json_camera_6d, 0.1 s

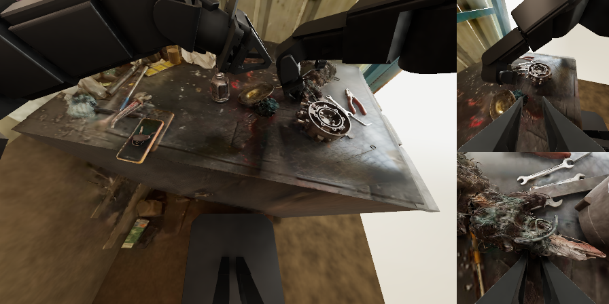R 272 -224 519, 57 44 69, -6 86 -50, 19. L 71 -192 259, 90 8 44, 13 89 -43, 33. Base. Camera 352, 0 -50 -86
{"right": {"position": [0.272, -0.224, 0.519], "rotation": [0.820, -0.247, -0.516, -0.056, 0.863, -0.502], "gripper": 0.019}, "left": {"position": [0.071, -0.192, 0.259], "rotation": [0.424, -0.443, -0.790, 0.132, 0.893, -0.430], "gripper": 0.033}, "base": [0.000, 0.000, 0.000]}

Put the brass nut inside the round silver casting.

{"right": {"position": [0.256, -0.234, 0.505], "rotation": [0.835, -0.157, -0.527, -0.108, 0.893, -0.437], "gripper": 0.000}, "left": {"position": [0.070, -0.192, 0.259], "rotation": [0.426, -0.442, -0.789, 0.131, 0.893, -0.430], "gripper": 0.034}, "base": [0.000, 0.000, 0.000]}
